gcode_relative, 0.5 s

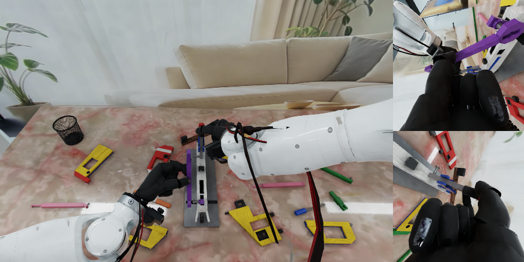R 557 -30 198, 52 85 -7, -56 40 73, 20, tips 3 -141 187, 11 -161 183, -26 -133 97, -14 -131 88, 7 -125 77. L 402 6 190, 6 -99 13, 93 1 -37, 8, tips -33 141 188, -29 142 179, -41 124 94, -31 126 85, -12 122 85. Camera 96 -12 689, 68 -1 -73, 0 -100 1

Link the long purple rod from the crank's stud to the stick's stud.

T1 G91 G1 X0.0 Y0.0 Z0.0 A0.0 B0.0 C0.0 S22.6
T2 G91 G1 X0.3 Y-10.9 Z0.1 A0.0 B0.0 C0.0 S0.0
